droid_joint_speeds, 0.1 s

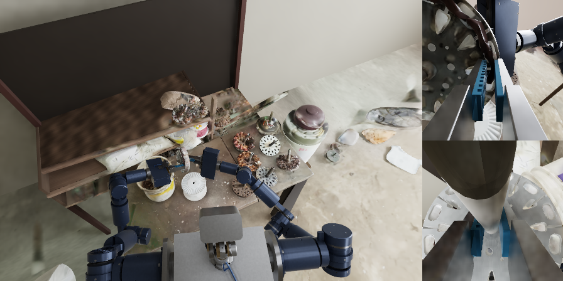R joints 136 -110 52 62 68 -30 -111, 527 113 235, 37 93 0, -42 17 -89, 11. L joints -115 -93 101 -123 -58 88 7, 454 140 276, 29 -92 -28, -87 -37 33, 7. Camera -128 29 1314, 57 -4 -82, -9 -100 -2

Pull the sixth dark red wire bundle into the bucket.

[0.01, 0.01, -0.01, 0.00, 0.00, -0.01, 0.00, 1.00, -0.01, 0.02, -0.03, 0.00, -0.02, 0.02, -0.02, 1.00]
